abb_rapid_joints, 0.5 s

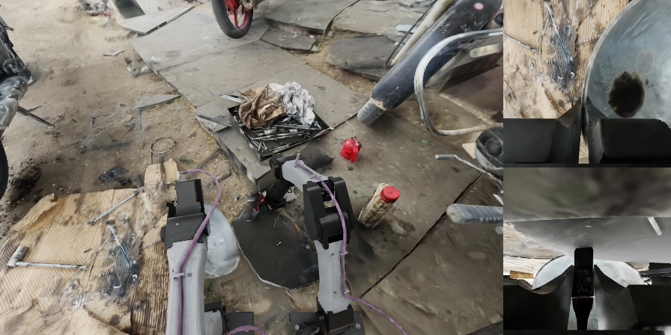R joints 14 127 95 -63 -25 73, 356 31 8, -17 39 -90, -87 -48 -5, 24. L joints 9 59 55 -50 -28 13, 218 284 158, 44 55 -71, 23 -83 -51, 4. Camera -53 64 763, 64 -2 -77, -2 -100 1
T_ROB_R: MoveAbsJ [13.6,126.8,95.1,-62.9,-24.7,73.0], vmax, fine, tool0;
T_ROB_R: g_MoveTo 23.5;
T_ROB_L: MoveAbsJ [9.0,59.3,55.3,-49.9,-28.5,13.1], vmax, fine, tool0;
T_ROB_L: g_MoveTo 3.9;

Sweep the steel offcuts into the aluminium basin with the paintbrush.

T_ROB_R: MoveAbsJ [19.2,123.0,90.2,-59.7,-22.2,79.1], vmax, fine, tool0;
T_ROB_R: g_MoveTo 0.0;
T_ROB_L: g_MoveTo 0.0;
